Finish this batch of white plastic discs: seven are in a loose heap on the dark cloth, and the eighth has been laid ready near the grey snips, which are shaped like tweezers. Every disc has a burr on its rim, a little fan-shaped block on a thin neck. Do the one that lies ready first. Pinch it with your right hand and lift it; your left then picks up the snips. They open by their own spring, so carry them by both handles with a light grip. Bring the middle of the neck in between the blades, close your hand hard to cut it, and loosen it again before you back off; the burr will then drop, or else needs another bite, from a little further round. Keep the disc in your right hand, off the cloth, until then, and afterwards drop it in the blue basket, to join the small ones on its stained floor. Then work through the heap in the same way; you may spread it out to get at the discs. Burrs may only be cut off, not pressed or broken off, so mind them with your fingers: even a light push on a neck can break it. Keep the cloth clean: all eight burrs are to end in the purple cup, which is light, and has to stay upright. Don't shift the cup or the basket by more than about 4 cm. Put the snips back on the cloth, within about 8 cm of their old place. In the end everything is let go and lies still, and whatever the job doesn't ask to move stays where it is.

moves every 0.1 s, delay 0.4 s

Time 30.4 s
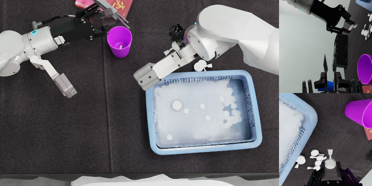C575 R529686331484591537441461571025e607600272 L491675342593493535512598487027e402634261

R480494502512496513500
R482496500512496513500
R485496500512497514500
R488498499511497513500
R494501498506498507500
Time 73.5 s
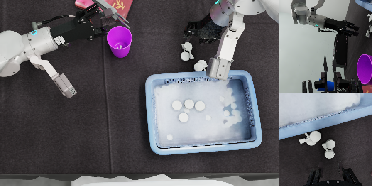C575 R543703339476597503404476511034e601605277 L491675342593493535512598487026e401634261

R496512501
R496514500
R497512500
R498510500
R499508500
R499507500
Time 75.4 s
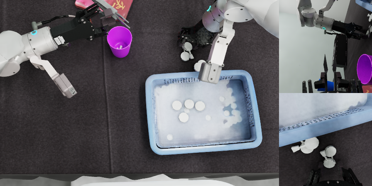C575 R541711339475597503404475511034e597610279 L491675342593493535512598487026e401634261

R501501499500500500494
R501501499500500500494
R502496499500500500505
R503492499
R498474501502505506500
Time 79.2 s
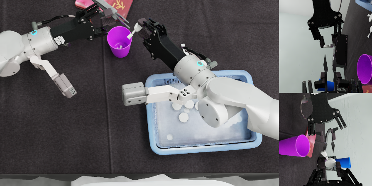C575 R507672335442530575499407537025e615625257 L491675342593493535512598487026e401634261

R496501510
R492502512
R491501511
R491501508
R493501507
R494501506
R494500506
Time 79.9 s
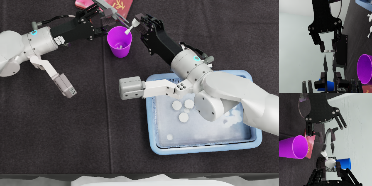C575 R505673339442530576499407537025e613626260 L491675342593493535512598487026e401634261

R494500506
R495500506
R497500504
R499500502
hold
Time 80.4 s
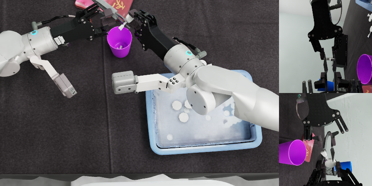C575 R502674342442530575499407537025e610628262 L491675342593493535512598487026e401634261

hold
hold
L500500500500500500480
L500500500500500500480
L500499500500500500488
L500499500500500500490
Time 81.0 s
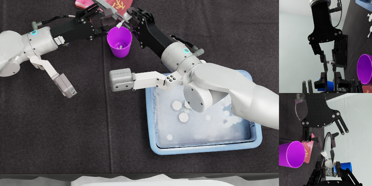C575 R501674343442530575499407537025e609628263 L491675342593493535512598487026e401634261

L500499500500500500490
L500499500500500500490
L500499500500500500514
L500500500500500500509
L500500500500500500505
hold
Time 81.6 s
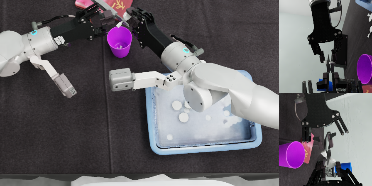C575 R501674343442530575499407537025e609628263 L491675342593493535512598487017e401634261

hold
hold
hold
hold
hold
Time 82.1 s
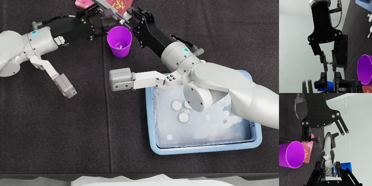C575 R501674343442530575499407536025e609628263 L491675342593493535512598487027e401634261

hold
hold
hold
R509498490
R518495481
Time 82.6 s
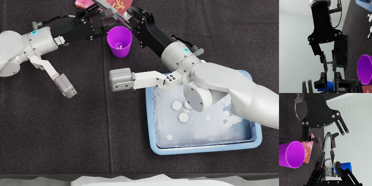C575 R501674343442530576499407536025e610627262 L491675342593493535512598487027e401634261

R524500475498496495500
R524506472496492490500
R520504480498493491500
R518506481498493492500
R519511476496491490500
R518510480497493491500
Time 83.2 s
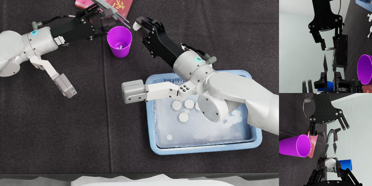C575 R509674333440537571490408539025e617623256 L491675342593493535512598487027e401634261

R518509481498493491500
R519513476497491489500
R518511480497493491500
R517511480497493492500
R519514476497491490500
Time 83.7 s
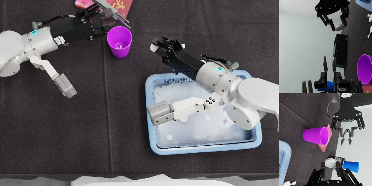C575 R518679323437550560470414540025e624614248 L491675342593493535512598487027e401634261

R518512480497493491500
R517511480497493491500
R519514476497491489500
R516512480497493491500
R515513481497493491500
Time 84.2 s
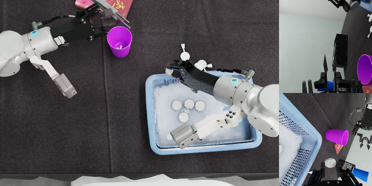C575 R528686312440564548449423538025e628610240 L491675342593493535512598487027e401634261

R517517478497490489500
R513513483497493492500
R513515485497493491500
R516521481496489488500
R510515487497493492500
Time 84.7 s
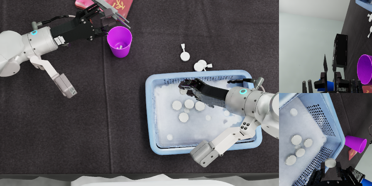C575 R536694301447577535430437532025e630607235 L491675342593493535512598487027e401634261

R508513489498494493500
R512518484497491490500
R508512488497493492514
R501503497498496496509
R499493501497494494505
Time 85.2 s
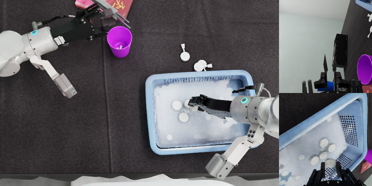C575 R543701294456586525417451524025e630607235 L491675342593493535512598487027e401634261

R499486503497491490500e495504517
R496467516498488488500e492501526
R493454523496488487500
R494467522500493493500
R496487513503497499500
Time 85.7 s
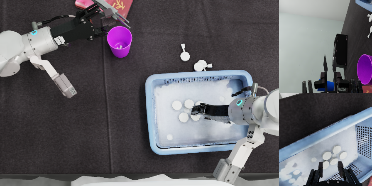C575 R546702291468594515407466516034e628607240 L491675342593493535512598487027e401634261

hold
hold
hold
R498500514499498498500
R496499529498496496500
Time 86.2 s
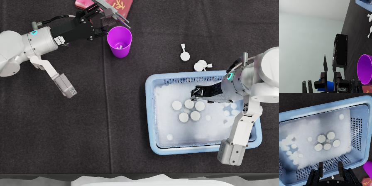C575 R545691296478597509403477507034e624606250 L491675342593493535512598487027e401634261

R494498537499495495500
R494498538499495494500
R494499538499495494500
R494499526500497497500
R495504524499497497500
R496510528498495495500e474494527
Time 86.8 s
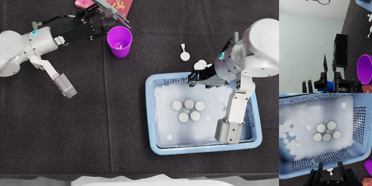C575 R543691309484599505401484501034e618606260 L491675342593493535512598487027e401634261

R495512530498496494500e470493529
R497506518499497496500
R497509511500498497500
R499514509499498497500
R498516507498497497500
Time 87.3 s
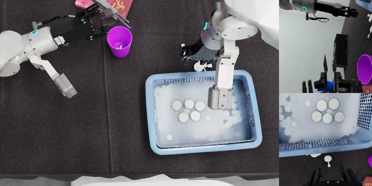C575 R541694323492600502400492494034e607605272 L491675342593493535512598487027e401634261

R498514505499498498500
R498511503499498498500
R499510502e490497506
R499509503e491496506
R501506505500499498500
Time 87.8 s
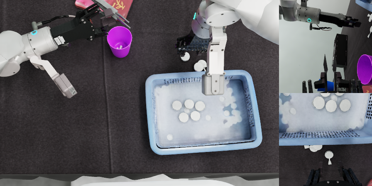C575 R540699329497600502400497491034e599606278 L491675342593493535512598487027e401634261

R500506504
R499506503499498499500
R499505500
R499503499
R499502499
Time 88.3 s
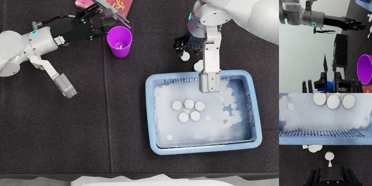C575 R540702331499600501401499489034e596606281 L491675342593493535512598487027e401634261

R500502499
R500502498
R500501499
hold
hold
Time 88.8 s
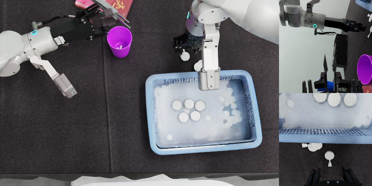C575 R539703331500600500401500488034e594606281 L491675342593493535512598487027e401634261

hold
R500507499
R499513499500498500500
R500510499
R500508499
R500508500
R500509500500499499500
R500508500
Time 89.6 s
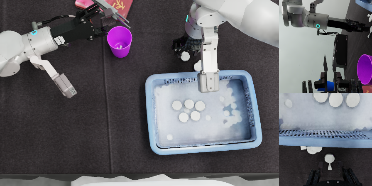C575 R539707331500600500401500486034e593608282 L491675342593493535512598487027e401634261

R499507500
R500507500
R500507500
R500506500
R500503500
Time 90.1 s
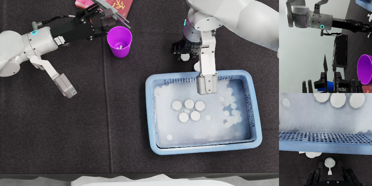C575 R539711331500600500401500484034e592610282 L491675342593493535512598487027e401634261

hold
hold
hold
R501501501500500500485
R501501501500500500485
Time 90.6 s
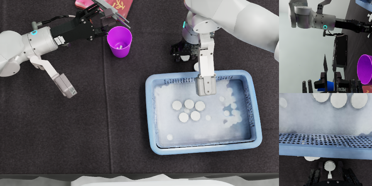C575 R539713330500600500401500484034e592611282 L491675342593493535512598487027e401634261

R501500500500500500491
R500500500500500500495
R500500500500500500495
R500500500500500500495
R500495500500500500505
R500491500
